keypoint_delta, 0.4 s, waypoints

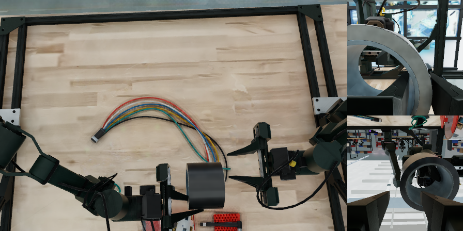R 138 785 116, -100 1 -4, 4 1 -100, 47. L 56 785 28, 99 -11 3, 3 0 -100, 17. Camera 953, 0 96 29, 100 0 0

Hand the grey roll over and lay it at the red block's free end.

R471500498500500498499499507 L501500499500496517501496483
